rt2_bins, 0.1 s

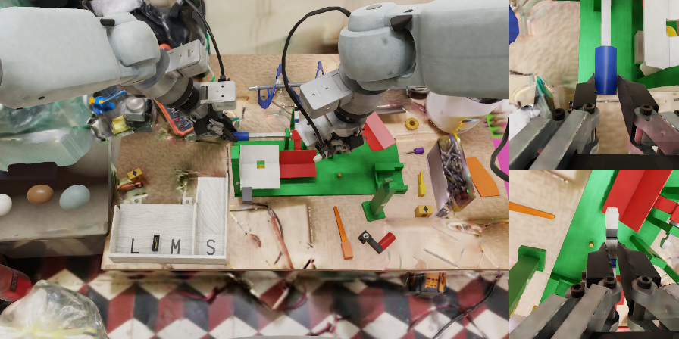R 490 -83 125, 3 6 -100, 89 45 6, 8. L 552 94 82, 2 -49 -87, -100 -3 0, 18. Camera 103 46 844, 44 1 -90, 1 -100 -1

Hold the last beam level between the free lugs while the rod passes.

0 131 128 128 130 130 113 255 128 128 128 128 128 128 215
